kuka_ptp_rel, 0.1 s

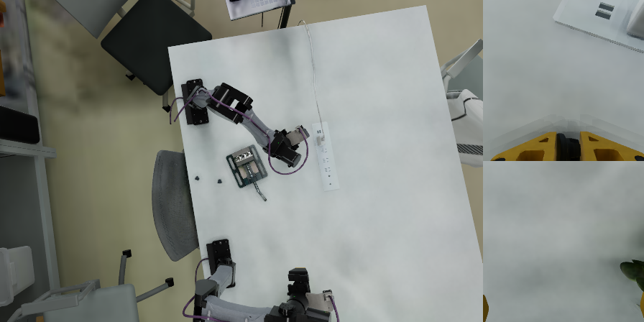R joints -13 78 97 -84 -6 -11, 275 -396 299, 43 1 -90, -1 -100 -2, 93. L joints -44 120 73 -21 -39 -59, 387 123 18, 63 26 -73, 39 -92 1, 10. Camera 127 -18 1262, 1 7 -100, 99 -17 0

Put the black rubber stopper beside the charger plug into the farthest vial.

L: PTP_REL {A1 -0.03, A2 -0.18, A3 -0.36, A4 0.38, A5 -0.02, A6 0.17}
L: GRIP(4.6)
